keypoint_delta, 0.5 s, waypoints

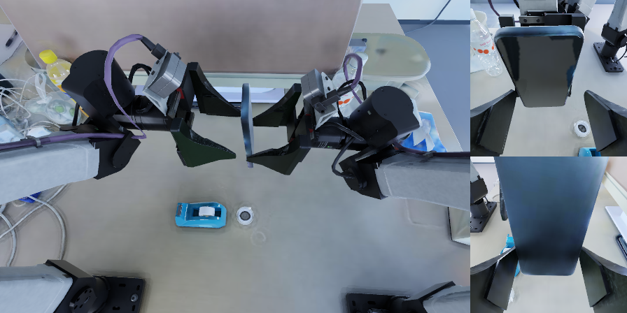R 28 351 226, -100 -7 5, 5 0 100, 77. L -15 317 222, 100 -2 -10, -10 -3 -99, 87. Camera 545, -2 88 47, 100 2 0

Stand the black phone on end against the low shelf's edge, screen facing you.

R499498501502499525500498475 L505495506506500508497497509
